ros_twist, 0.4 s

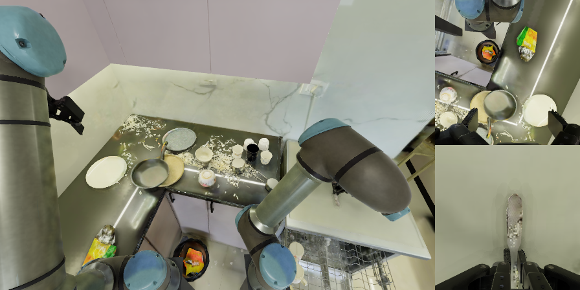R 355 -652 13, 13 9 -99, 27 96 12, 11. L 250 367 599, 12 4 -99, -7 100 3, 88. Camera -126 -28 935, 68 -1 -74, -3 -100 -2

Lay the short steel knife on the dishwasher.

right_twist: {linear: {x: 0.000, y: -0.001, z: 0.002}, angular: {x: 0.01, y: 0.00, z: 0.00}}
right_gripper: {position: 0.026}
left_twist: {linear: {x: 0.000, y: 0.000, z: 0.000}, angular: {x: 0.00, y: 0.00, z: 0.00}}
left_gripper: {position: 0.088}
